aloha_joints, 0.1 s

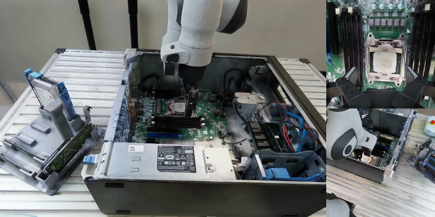R joints 26 5 -4 -172 7 182 40, 303 108 42, 8 3 -100, -94 -34 -9, 85. Camera 753 162 459, -69 -19 -70, -32 95 5
[0.448, 0.092, -0.064, -3.003, 0.121, 3.179, 0.696, 1.00]

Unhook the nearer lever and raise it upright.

[0.453, 0.077, -0.057, -3.002, 0.135, 3.162, 0.721, 1.00]
